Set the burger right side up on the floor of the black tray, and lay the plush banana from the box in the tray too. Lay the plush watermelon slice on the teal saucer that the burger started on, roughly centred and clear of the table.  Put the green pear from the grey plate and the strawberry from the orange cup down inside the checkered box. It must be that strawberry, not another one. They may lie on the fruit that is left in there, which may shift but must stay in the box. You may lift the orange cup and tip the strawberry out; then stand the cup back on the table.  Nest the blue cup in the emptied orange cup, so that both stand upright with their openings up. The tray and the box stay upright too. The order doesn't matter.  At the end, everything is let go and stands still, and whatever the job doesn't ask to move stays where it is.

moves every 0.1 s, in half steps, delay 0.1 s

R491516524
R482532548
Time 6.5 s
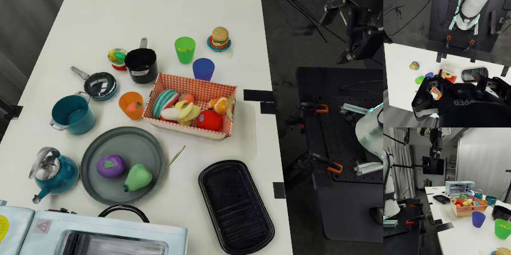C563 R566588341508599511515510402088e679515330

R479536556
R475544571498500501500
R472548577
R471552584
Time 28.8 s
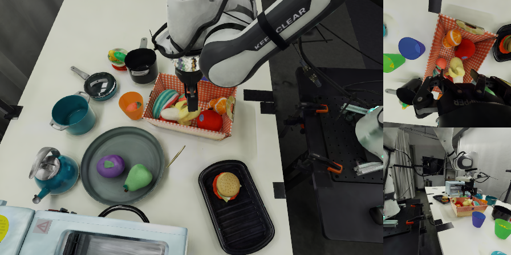C563 R497655354500600500512500401082e592521338

hold
hold
R506510495500500500483
R511522491500500500483
R511546491500500500486
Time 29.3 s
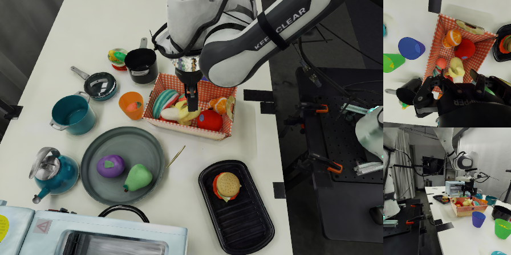C563 R497655354501600500512500401075e592522338

R508562494
R504568498
R500552500
R498544501
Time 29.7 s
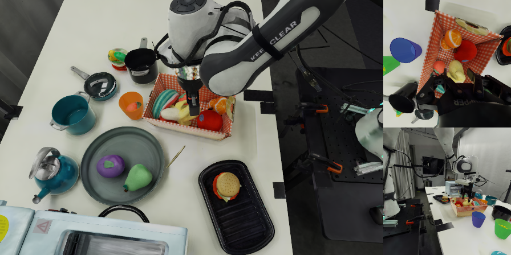C563 R499663353502600499512499401066e589524339

R496534500
R496530500
R496528500
R496526500
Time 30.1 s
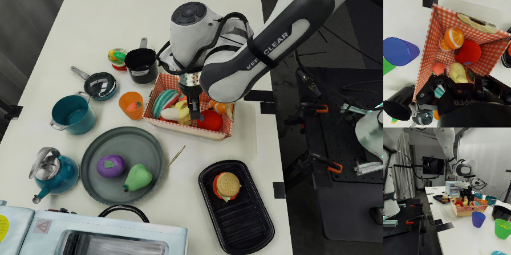C563 R499668353503600499512499401066e586526339

R494526501
R494524501
R494524501
R494518501
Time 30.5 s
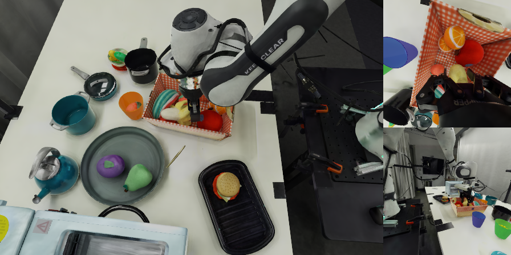C563 R500671353503600499512499401066e585528339

R491512500
R491508500
R491504500
R491504500
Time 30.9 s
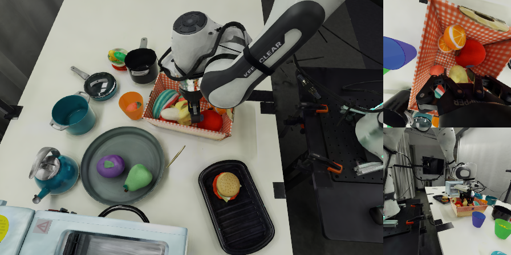C563 R500673353503600499512499401066e584529339

R492504502
R494504501
R498504501
hold
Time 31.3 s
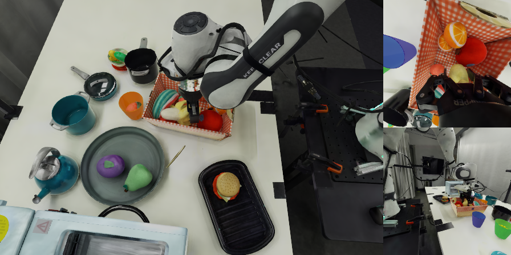C563 R498673353501600500512499401066e584529339

hold
hold
hold
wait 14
R500496500500500500460
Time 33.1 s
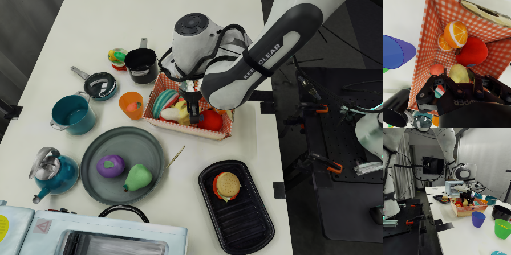C563 R499674353501600500512500401066e584529339

R500496500500500500460
R500494500500500500460
R500494500500500500460
R502496499500500500460
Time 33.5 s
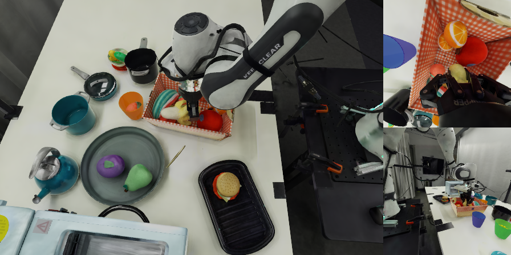C563 R498673353500600500512500401044e584529339

R502496499500500500460
R513490499500500500460
R522482496
R531460495
